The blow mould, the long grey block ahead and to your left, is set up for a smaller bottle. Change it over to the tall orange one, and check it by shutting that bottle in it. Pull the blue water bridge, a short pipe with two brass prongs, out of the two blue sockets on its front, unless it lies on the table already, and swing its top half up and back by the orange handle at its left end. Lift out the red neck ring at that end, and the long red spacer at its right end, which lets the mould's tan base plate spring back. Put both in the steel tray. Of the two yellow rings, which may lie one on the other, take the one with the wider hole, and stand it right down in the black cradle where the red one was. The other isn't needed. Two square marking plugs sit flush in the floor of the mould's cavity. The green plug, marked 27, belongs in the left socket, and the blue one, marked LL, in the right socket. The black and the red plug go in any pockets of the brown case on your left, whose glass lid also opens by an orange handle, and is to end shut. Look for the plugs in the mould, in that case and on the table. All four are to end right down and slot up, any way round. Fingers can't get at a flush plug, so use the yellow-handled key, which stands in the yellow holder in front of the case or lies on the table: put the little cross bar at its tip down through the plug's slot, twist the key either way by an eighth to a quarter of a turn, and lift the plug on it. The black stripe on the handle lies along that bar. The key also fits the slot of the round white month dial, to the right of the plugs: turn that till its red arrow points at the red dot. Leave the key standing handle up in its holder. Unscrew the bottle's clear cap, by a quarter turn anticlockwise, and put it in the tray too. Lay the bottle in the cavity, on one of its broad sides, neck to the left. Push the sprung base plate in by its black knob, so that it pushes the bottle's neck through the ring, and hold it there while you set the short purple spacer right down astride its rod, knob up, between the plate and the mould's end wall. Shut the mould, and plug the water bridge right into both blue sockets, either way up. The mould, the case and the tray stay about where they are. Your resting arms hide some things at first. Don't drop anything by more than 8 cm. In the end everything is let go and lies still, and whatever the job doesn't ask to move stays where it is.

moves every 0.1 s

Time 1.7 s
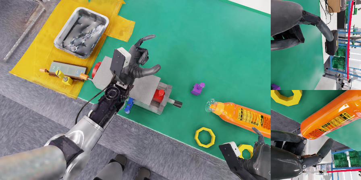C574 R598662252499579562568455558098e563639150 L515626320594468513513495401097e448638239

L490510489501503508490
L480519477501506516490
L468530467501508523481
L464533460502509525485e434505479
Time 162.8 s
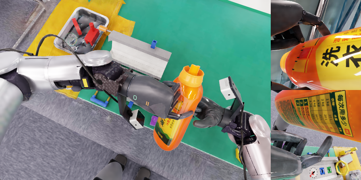C574 R537624273410472466456551574091e594619202 L526611277588537529455549575069e418607289

R538519512502505491488 L475498503493491502506
R536524508506508485488 L477510514484483504500
R534528502508510480471 L477519518480479505500
R530530499509512477478 L477521520479478506500
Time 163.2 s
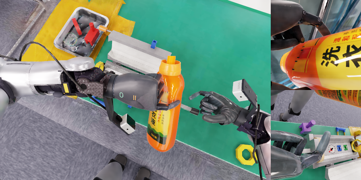C574 R550634276403498476478551583063e599616201 L517615283577550540436560548069e407608286

R528531496510513477471 L477521519478478506500
R527532495510513477479 L478521520478477506500
R528533494510513476471 L478521520478477506500
R529534494511513475479 L478521520478477506500
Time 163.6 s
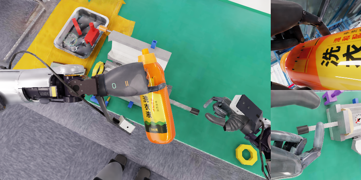C574 R562647275406535498512538592019e606618190 L508623291557570543422562503069e400610281

R531537494512514472485 L478521520478477506500
R532541493512516470493 L479520519478478505500
R527544493511515472500e493515474 L479520520478477505500
R520546495510513475500e485518481 L479520521478477506500
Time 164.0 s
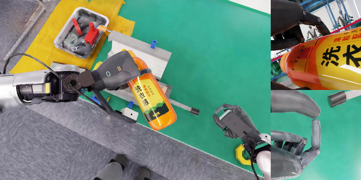C574 R574661275429566523540511591004e607621180 L500631299540585534423552462069e397611278

R500540502506508486500 L479520520478477506500
R484535506501503496500 L481519519478477505500
R486519506 L484520516478478505500
R494506502 L487520514479478505500e525540472
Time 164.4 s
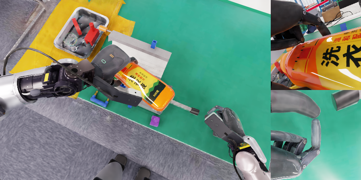C574 R572674276439572532547500588004e600626181 L491640308522597513442524422069e400617273

L492522509481480504500e552566444
L496528500479480502500
L496531495484488498500
L494528500492495495500
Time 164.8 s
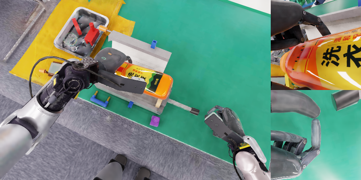C574 R572674276439572532547500588004e600626181 L488650310519598496460504409069e416635257

L491518502497498499500e498504488
L494506501e504504492
L501499499
L500499500
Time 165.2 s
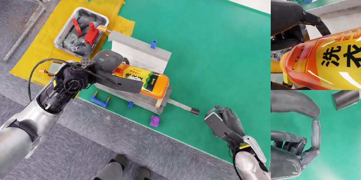C574 R572674276439573532547500588004e600626181 L486653311519598494461502408069e415635254

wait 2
L500507499498500500500
L499514498495501500500
L497521500496500499500
L496524502498500498500e500504489
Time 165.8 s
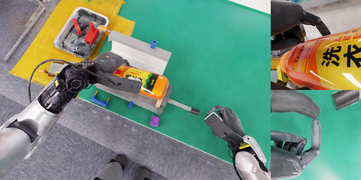C574 R572674276439573532547500588004e600626181 L486659311521597491460500408069e415636253

L491523502499500501500e500504490
L492517501499499502500
L491514503502500505500
L491513503504500508500
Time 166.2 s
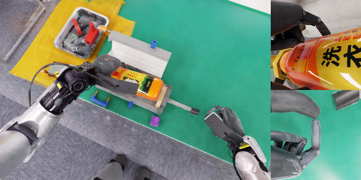C574 R572674276439573532547500588004e600626181 L483666312516598492461499408069e414636251

L495513502504500510500
L498513500504500511500
L501511500504500509500e511503497
L503510500504500507500e513504495
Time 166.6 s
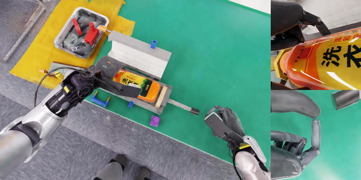C574 R572674276439573532547500588004e600626181 L481671312502600499461499408069e416637251

L503508498502500505500
L502506498501500504500
L501503500
hold
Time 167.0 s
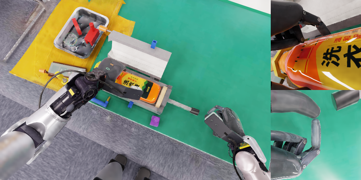C574 R572674276439573532547500588004e600626181 L482673312498600500461499408069e418637251

hold
hold
R495505502 L500500501500500500530
R490509505 L500499501500500500530
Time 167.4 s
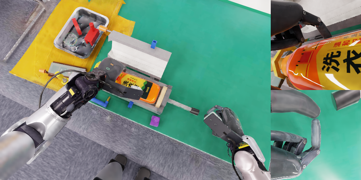C574 R572675277440573533548500588004e599627182 L482673312498600500461499408084e418637251

R487508506 L500499500500500500513
R488505506
R489501505 L500484500e509502496
R490500504 L500469500e513503497
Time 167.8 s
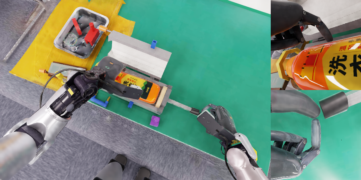C574 R568678279440573533548500588004e595628184 L482670312496600500461498408091e419637250

R491500504 L510466488500505499490
R490499505 L517470477501510500490
R489499505 L527483462501516500477
R489499505 L533495453502520500481
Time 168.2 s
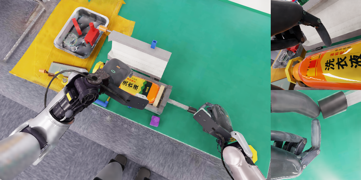C574 R564678280440573533548500588004e594628186 L490659300497600502446500416068e423638250

R488499504 L533501449501522501476
R488499504 L532501450501522501484
R488499504 L532500451502521501488
R488499505 L532500451502521501494
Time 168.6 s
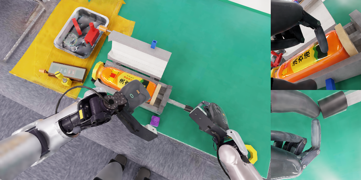C574 R561678282440573533548500588004e592629187 L504660279496600505422500437043e425638250

R488499505 L529500457501519501500
R488498504 L524500465501515501500
R491498503 L513500482501508500500
R494499501 L504500494
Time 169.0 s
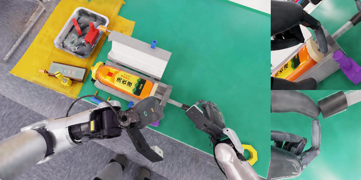C574 R558678283440573533548501588004e590629188 L512659268497600507413500452041e429638251

R496499501
R497499500
R497498500
R497498500
R497499500
R497499500
R497498500
R497498500
R497499500
R497499500
R497498500
R497498500
R497499500
R497499500
R497498500
R497498500
R497499500
R497499500
R497498500
R497498500
R497499500
R497499500
R497498500
R497498500 L512507502
R497499500 L523515503500501500500
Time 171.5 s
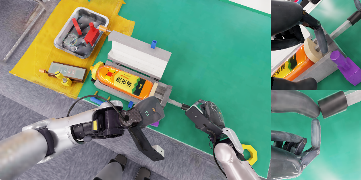C574 R558678283440573533548501588003e590629189 L515662268496600507412500452041e431638251

R497499500 L523517503
R497498500 L517518503500502500500
R497498500 L508519502
R497499500 L503519502
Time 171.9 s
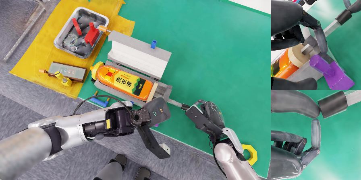C574 R558678283440573533548501588003e590629189 L520670269497600507411500453041e434637253

R497499500 L500512501500500500478
R497498500 L499504500500499501478
R497498500 L500500500500500500487
R497499500 L500500500500500500494
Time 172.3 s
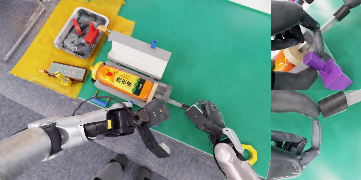C574 R558678283440573533548501588003e590629189 L520672269496600507412500453017e434637253

R497499500
R497498500
R497498500
R497499500 L500500501500500500506
R497499500
R497498500
R497498500
R497499500
R497499500
R497498500
R497498500
R497499500
R497499500
R497498500
R497498500
R497499500
R497499500
R497498500
R497498500
R497499500
R497499500
R497498500
R497498500
R497499500
R497499500
R497498500 L500485500
R497498500 L500471500
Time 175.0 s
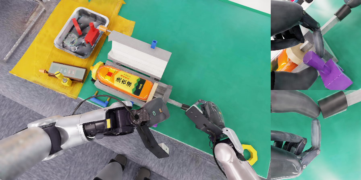C574 R558678283440573533548501588003e590629189 L519669270495600506411498454016e435637254

R497499500 L504455503501501498500
R497499500 L505449504501503498500
R497498500 L507450513501503498500
R497498500 L507454520501503499500
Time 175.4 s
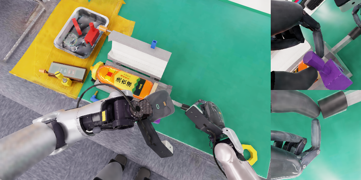C574 R558678283440573533548501588003e590629189 L520653272495600506410498456016e439635257

R497499500 L508465531501503499500e511479536
R497499500 L510474540501503498500e504473544
R497498500 L506489549503502500500
R497498500 L506496546
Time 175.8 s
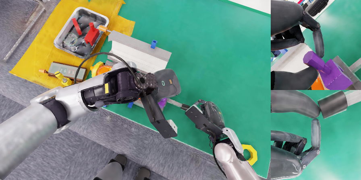C574 R558678283440573533548501588003e590629189 L523643286497600506408500461016e442625272

R497499500 L503507532501501501500
R497499500 L502514519
R497498500 L500511508
R497498500 L499503503e497495506
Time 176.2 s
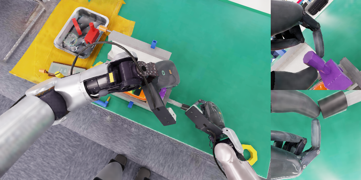C574 R558678283440573533548501588003e590629189 L524647295496600506408499462016e440621278

R497499500 Le498496505
R497499500
R497498500
R497498500
R497499500
R497499500
R497498500
R497498500
R497499500
R497499500 L500502500501501499500
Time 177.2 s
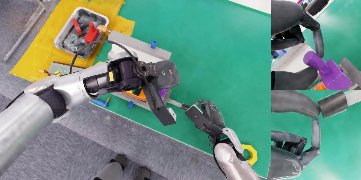C574 R558678283440573533548501588003e590629189 L524647295497600507407500462016e440620279

R497498500 L500505501
R497498500 L499505501
R497499500 L499505500
R497499500 L499506499
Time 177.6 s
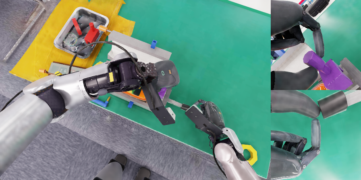C574 R558678283440573533548501588003e590629189 L524649296498600508407501463016e439620279

R497498500 L499507499
R497498500 L499507499
R497499500 L500507499
R497499500 L500507498
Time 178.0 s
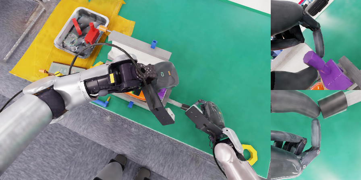C574 R558678283440573533548501588003e590629189 L524651296497600508407501463016e439620279

R497498500 L499507498
R497498500 L500507498e497499502
R497499500 L499507499e497498502
R497499500 L499506501
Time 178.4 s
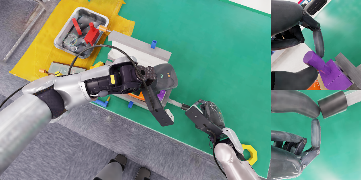C574 R558678283440573533548501588003e590629189 L524654295497600508407500463016e438620279

R497498500 L500506501
R497498500 L500506499
R497499500 L499507499
R497499500 L499507498
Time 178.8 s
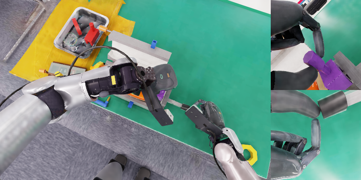C574 R558678283440573533548501588003e590629189 L524656296498600508407501463016e438621279

R497498500 L499507499
R497498500 L500507499
R497499500 L500507499
R497499500 L500507498
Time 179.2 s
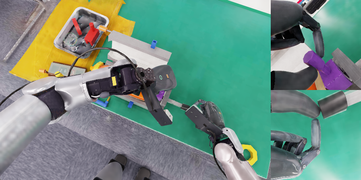C574 R558678283440573533548501588003e590629189 L524658296497600508407501463016e438621278

R497498500 L500507498
R497498500 L500507499
R497499500 L500506499
R497499500 L500506499
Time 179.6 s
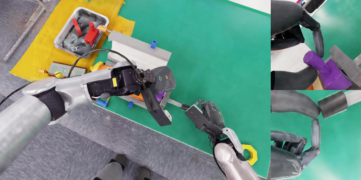C574 R558678283440573533548501588003e590629189 L524660296497600508407500463016e437621278

R497498500 L500506498
R497498500 L501506498
R497499500 L501507498
R497498500 L501507499
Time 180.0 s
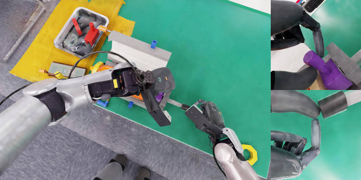C574 R558678283440573533548501588003e590629189 L524663296497600508407500463016e437622278

R497498500 L500506499
R497499500 L500503499
R497499500 L500500500
R497498500
R497498500
R497498500
